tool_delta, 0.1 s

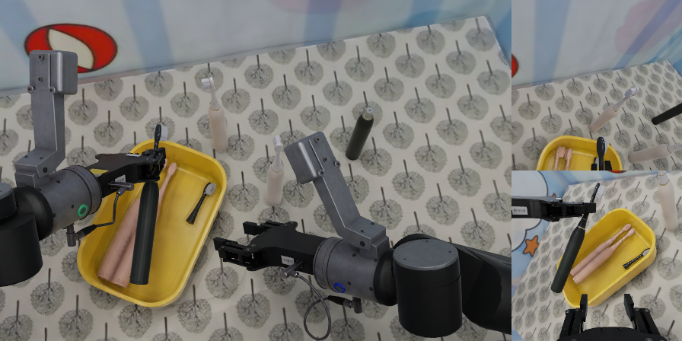R -21 679 185, -72 61 33, 68 52 52, 46. L -134 665 293, 41 70 59, 91 -35 -23, 9. Camera 837, 0 93 38, 100 0 0

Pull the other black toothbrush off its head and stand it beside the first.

R522476514505491507501 L509503484495510494491
